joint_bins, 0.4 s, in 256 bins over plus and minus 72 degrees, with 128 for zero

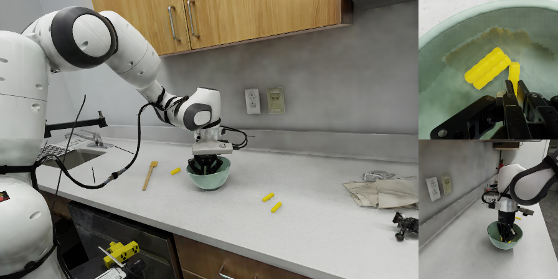R joints 14 22 4 -116 11 133 -53, 534 213 29, -14 13 -98, -89 42 18, 10. Camera 107 -544 473, 51 80 -31, 81 -57 -15

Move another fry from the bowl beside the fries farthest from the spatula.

127 117 125 135 127 111 130 1
